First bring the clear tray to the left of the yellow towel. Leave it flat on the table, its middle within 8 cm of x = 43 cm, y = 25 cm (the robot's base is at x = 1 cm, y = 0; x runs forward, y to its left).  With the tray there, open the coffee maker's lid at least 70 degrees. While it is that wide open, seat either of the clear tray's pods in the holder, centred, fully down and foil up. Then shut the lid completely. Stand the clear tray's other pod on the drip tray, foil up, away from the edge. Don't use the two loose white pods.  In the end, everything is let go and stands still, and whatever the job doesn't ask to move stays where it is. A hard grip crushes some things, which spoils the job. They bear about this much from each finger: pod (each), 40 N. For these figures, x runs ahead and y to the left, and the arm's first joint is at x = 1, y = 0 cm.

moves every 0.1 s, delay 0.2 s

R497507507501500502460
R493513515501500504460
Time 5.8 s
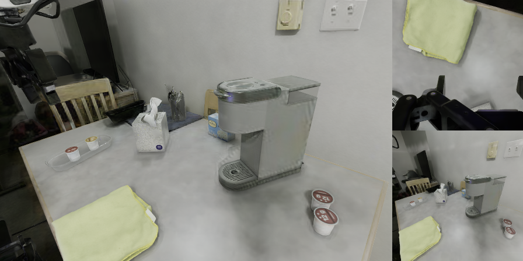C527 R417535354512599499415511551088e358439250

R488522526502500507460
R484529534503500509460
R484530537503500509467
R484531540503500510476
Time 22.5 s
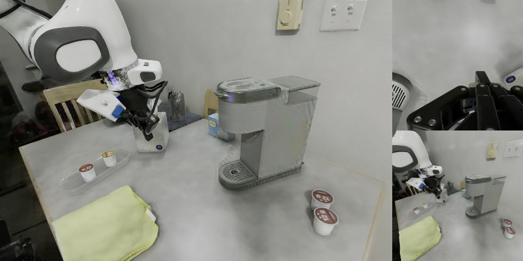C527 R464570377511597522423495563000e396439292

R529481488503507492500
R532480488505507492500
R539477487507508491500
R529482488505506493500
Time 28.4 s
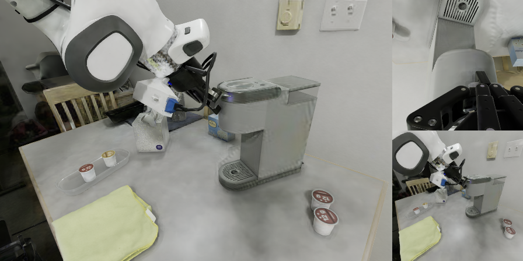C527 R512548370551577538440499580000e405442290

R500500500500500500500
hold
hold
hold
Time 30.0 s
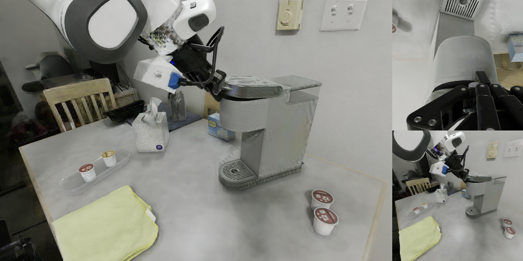C527 R513539371548580537439500580000e401440288

R528449509499503502500
R530455509498503503500
R532464510498503503500
R534470511498503503500
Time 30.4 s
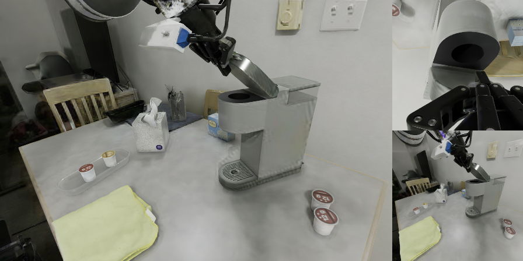C527 R519522374548580536440500580000e399439287

R534479511499503502500
R534485511499504501500
R527493508499503501500
R520498505499503501500
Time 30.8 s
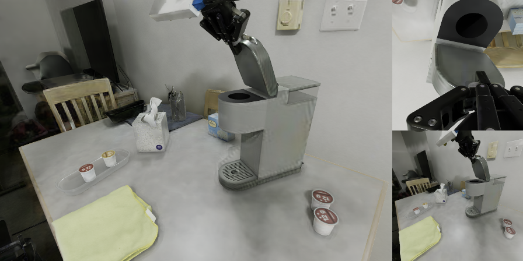C527 R525514376547581535440499580000e401440288

R514501503499503501500
R510502501499503501500
R508502500499503501500
R508502499499503501500
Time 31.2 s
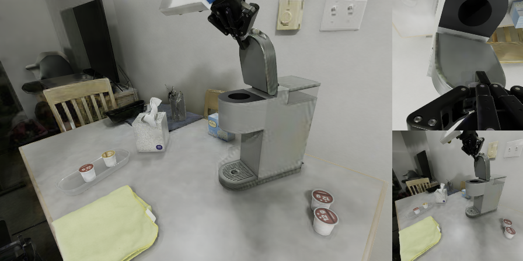C527 R529512378547581535441499581000e404441289

R507502499
R505501499
R503501500
hold
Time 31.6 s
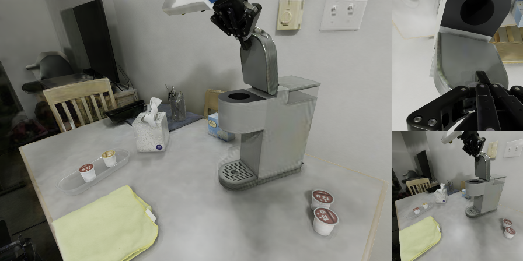C527 R531513378547582533443500582000e405442290

hold
hold
hold
hold
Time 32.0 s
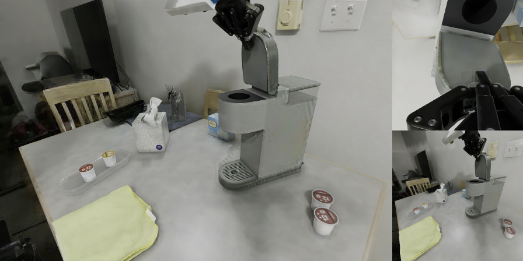C527 R531513378547582533443500582000e405442290

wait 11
R488499495
R478498492
R464499488
R453498485
R448498484
R445503488499498500540
R445509492498495502540
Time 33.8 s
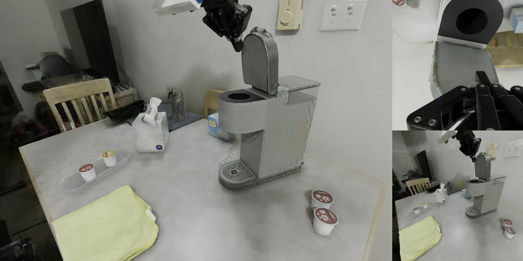C527 R524513376546583532443500582000e401440288

R446513496497494503540
R448517501496493504540
R449519504496492504540
R449520506495491505539
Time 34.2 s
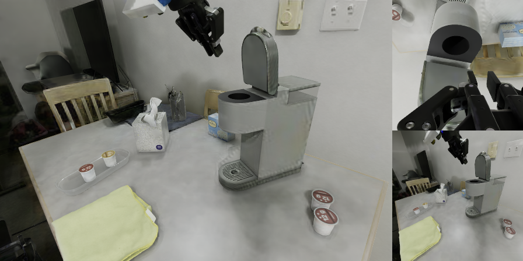C527 R510515375543584532440500580026e392437283

R462514503496493503530
R463514503496493503521
R462515503496492504512
R456518505495491505500
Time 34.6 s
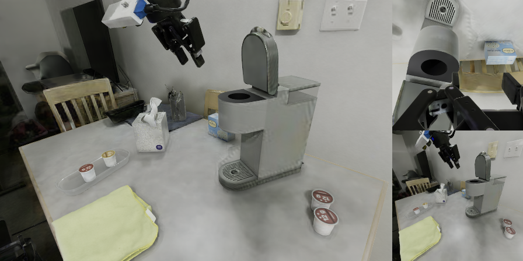C527 R497521378537587531435501576063e389436281

R465513504496492503500
R464513505497492504500
R462515505496492504500
R457519506496491505500
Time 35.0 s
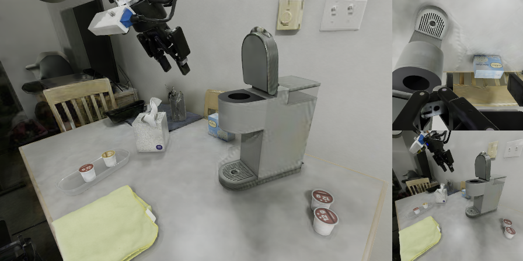C527 R487526380532590529431501572070e387435281

R465514505497492504500
R465515506497492504500
R463517506497492505500
R458521508496491505500
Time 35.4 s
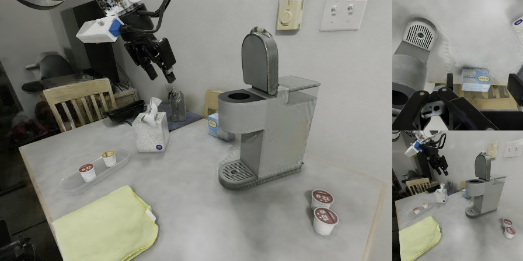C527 R477531382527593527426502567070e385435281

R467516506497493504500
R467518507498492504500
R467520508498492504500
R462525510498491504500
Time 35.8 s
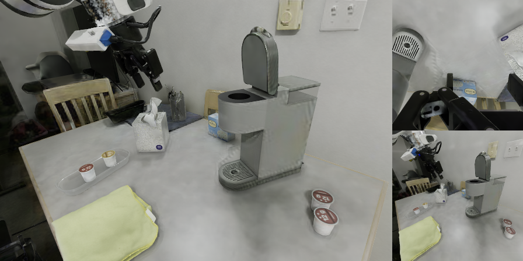C527 R467537385522595524422502563070e384435281

R470520508499493503500
R470522510500493502500
R470524512501492501500
R467528514501491501500
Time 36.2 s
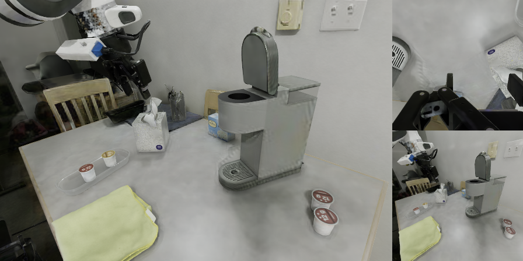C527 R457543386517596522418501558070e384435282

R474523512502493501500
R474525513502493500500
R474526514502493500500
R470530516502492500500
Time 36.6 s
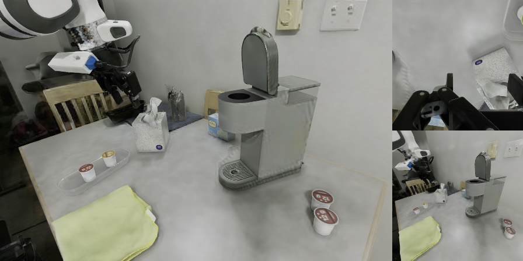C527 R448550389515596522415501552070e384436284

R477524513502493500500
R476526513502493500500
R476528514502493500500
R472532515501492500500
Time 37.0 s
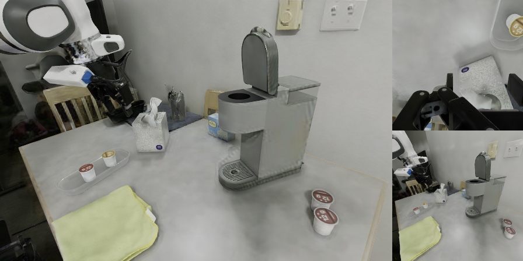C527 R439558392512597523411500546070e385437288

R478525513501493499500
R478527513501493499500
R476528514502494499500
R471532516502494500500
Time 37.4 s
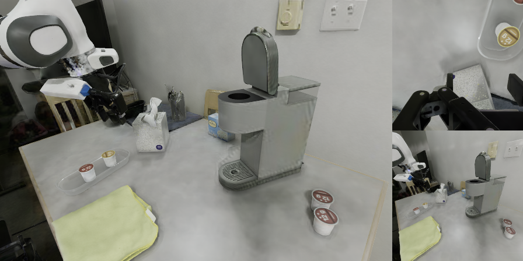C527 R432565395511597523409500541070e387438292

R477525513502495500500
R478525513502496501500
R481522512502496500500
R481521512502496500500
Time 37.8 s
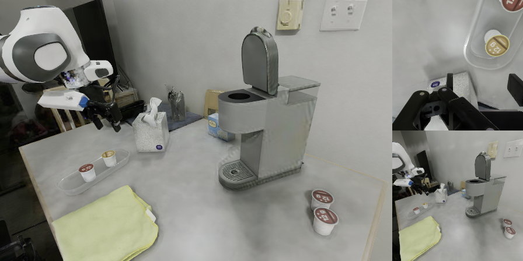C527 R424574398509597523406500534070e390440297

R482519512502497500500
R485516511502497500500
R490511510
R494509509
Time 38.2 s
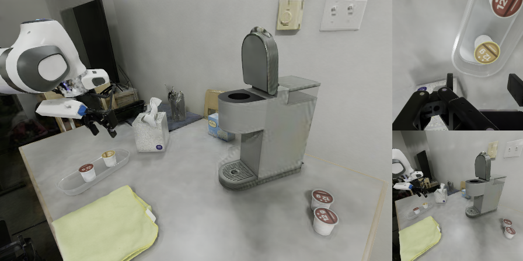C527 R418579400508597523405500530070e391442301

R496507509502499500500
R496507510
R495508510
R495508511502499500500
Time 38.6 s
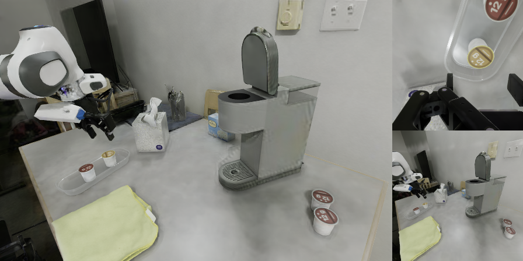C527 R416582400507597523404501528070e392443303

R495508511
R497506510
R499504509
R500502508
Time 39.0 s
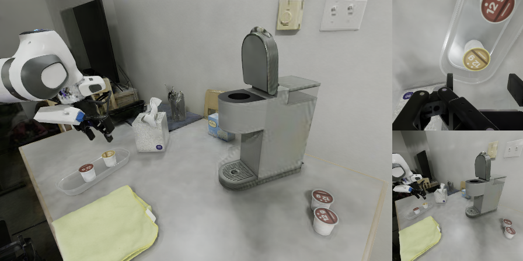C527 R414584401507597523404501527070e392443305

R501501508
R501500506
R501500504
R500500502
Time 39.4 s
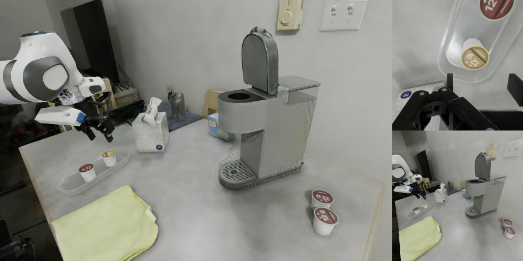C527 R414584402507597524404500527070e392444306

hold
hold
hold
hold
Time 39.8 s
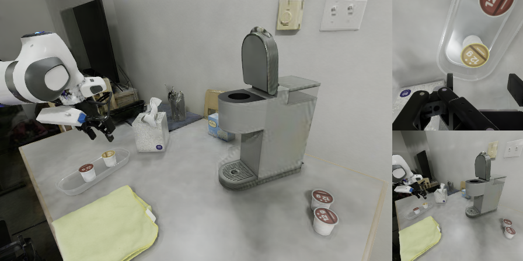C527 R414584403507597525404500528070e393444307

R501510501
R501521502
R501530503
R501533504
R501531505
R501525505
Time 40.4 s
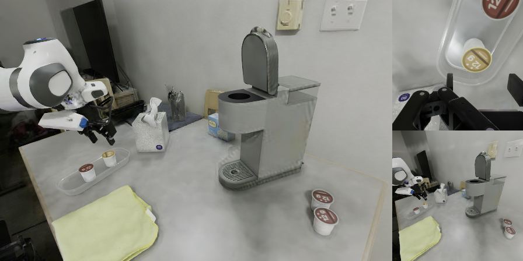C527 R414589403508597525404500527070e394446309

R501517505
R501513504
R501510504
R501510503
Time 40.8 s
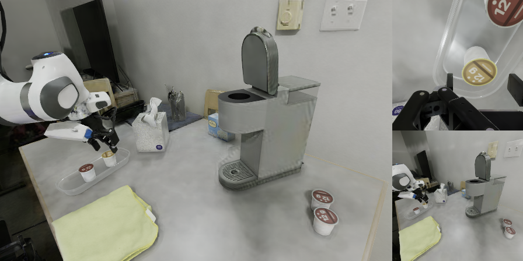C527 R414597404507597525404500527070e395450315

R501510502
R501510502
R501510502
R500507502
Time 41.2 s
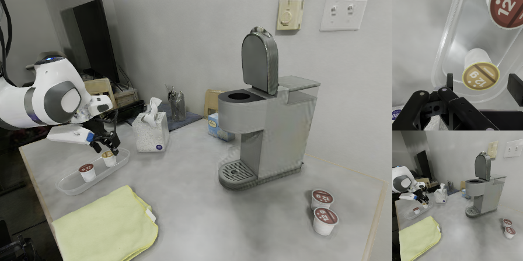C527 R415599404507597525404500527070e396452318

R500504502
R500501501
R501500501
hold
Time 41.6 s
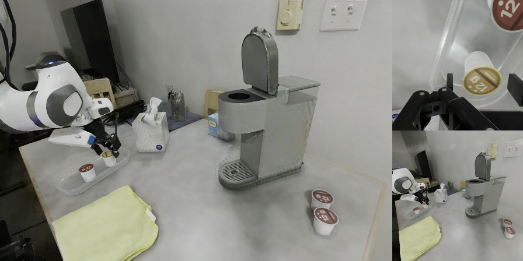C527 R414602404507597525404500527070e396454319

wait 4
R500500500500500500460
R500500500500500500460
R500500500500500500460
R500500500500500500460
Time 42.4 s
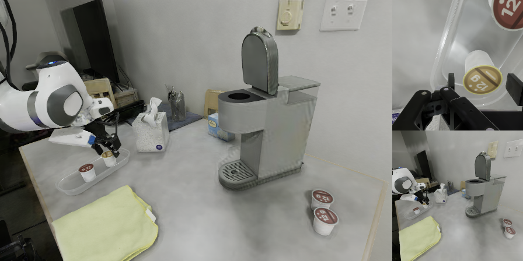C527 R415601405507597525404500527062e396454319

R500500500500500500460
R500500500500500500460
R500500500500500500460
R500500500500500500460
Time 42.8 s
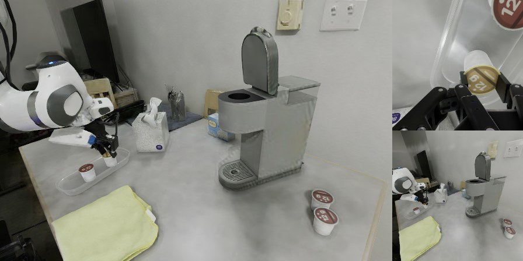C527 R415601405507597525404500527040e396454319

R500500500
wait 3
R500489500
R500478500
R504457498
R507438494
R523430486498504500490
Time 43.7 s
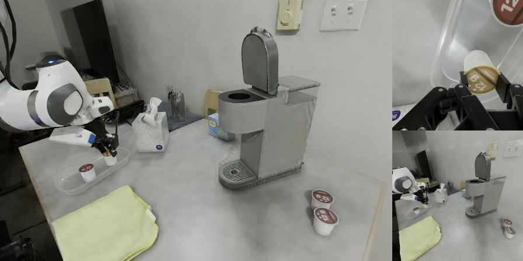C527 R415600406507596526404500527040e396453318

R536429477498507500490
R547437469497509500490
R552446464497510500490
R553452463497511501490
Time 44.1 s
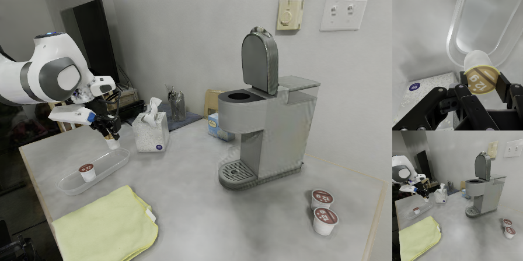C527 R423582407509596527406499534040e395446307

R552455464498511501490
R551455466498511502490
R552454469498510502490
R553453472498510502490
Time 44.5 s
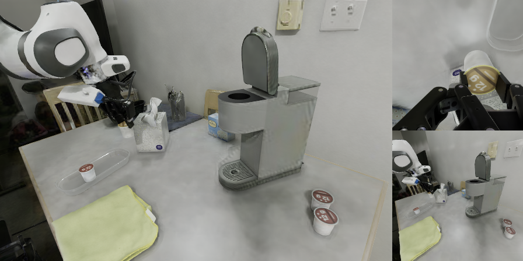C527 R441568399513596525412500547040e393441297

R554453474498510502490
R553454474499511502490
R553455475499511502490
R552455476499511503490
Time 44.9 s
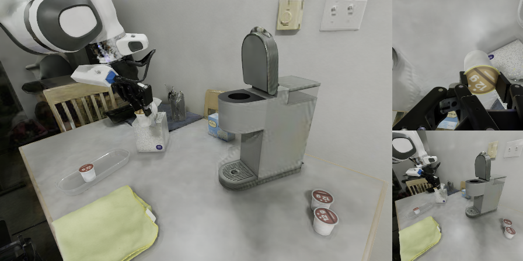C527 R460555392517596522419501559040e392438291

R552455477499511503490
R552455478499512503490
R552456479500512503490
R547463483500512504490
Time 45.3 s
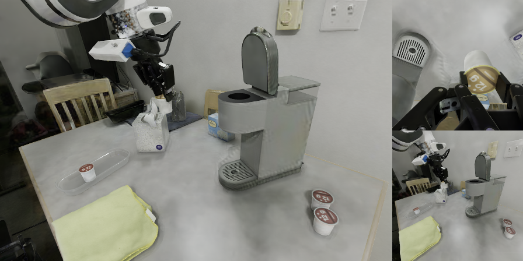C527 R481541384521596519428502570040e393438288

R543472487500511504490
R540479492500510504490
R527489497500507504490
R529494499499506504490
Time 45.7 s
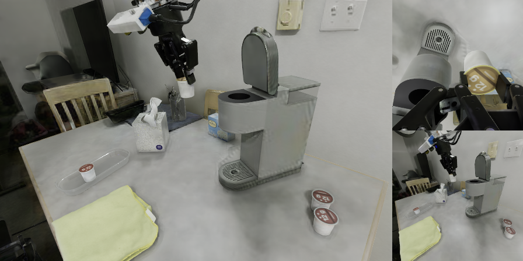C527 R494530379523596517436501577040e396438288

R533496499499505504490
R541495498499505503490
R533496498499503503490
R532500499500503503490
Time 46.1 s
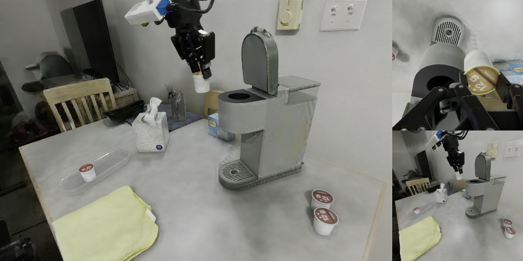C527 R504528377524596516442501582040e400440290

R528502501500503503490
R527503502500503503490
R524502502500503504490
R520502502500502504490
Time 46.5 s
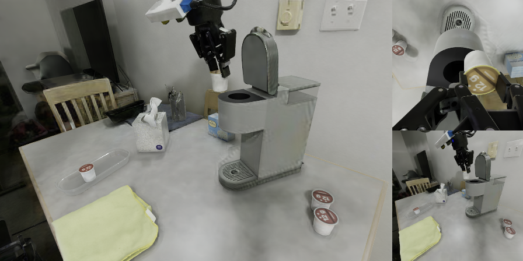C527 R516528376525596514446501584040e407444294

R513501502500502504490
R510500503500501503490
R507499503500501503490
R506499502500501503490
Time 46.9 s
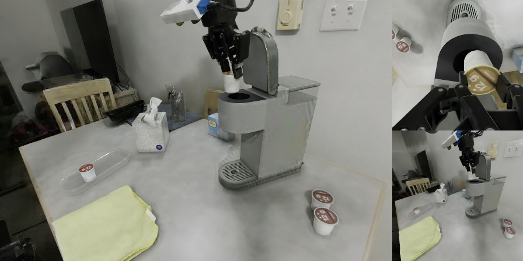C527 R522529376525596513448502586040e411446296

R506499500500501504490
R507500500500501504490
R507500500500501503490
R505500501501500503490
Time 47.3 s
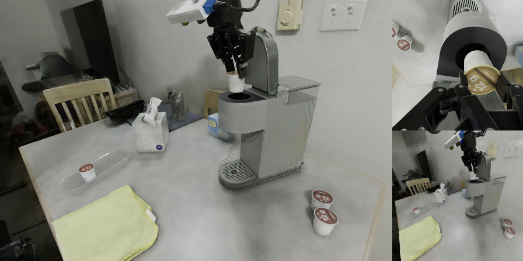C527 R525529376525596513450502586040e413448297

R501500501501500503490
R498499501501500503490
R497499501501500504490
R496499501501500504490
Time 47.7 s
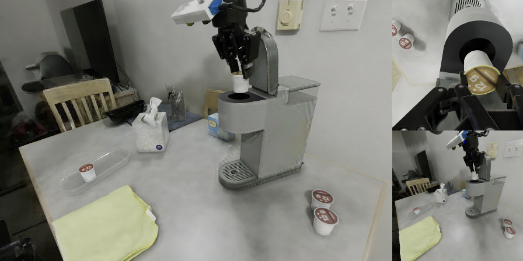C527 R527529376525596513451502587040e414449298

R496499501500499504490
R496499501501499503490
R497499502
R498500502
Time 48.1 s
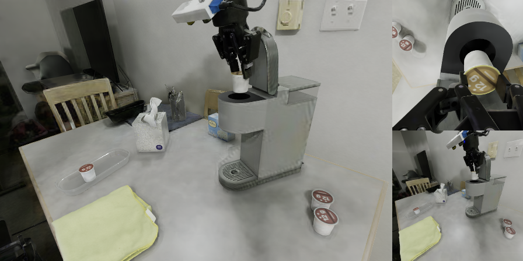C527 R527529376524596512451501587040e415449298

hold
hold
hold
hold
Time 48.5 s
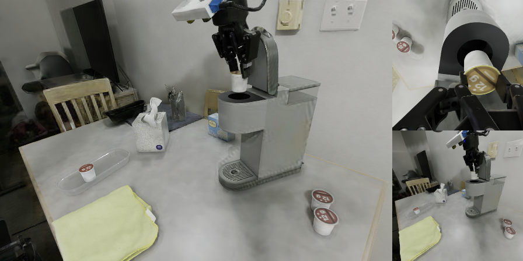C527 R526529377522597513451499587040e415449298

hold
hold
hold
R501507500
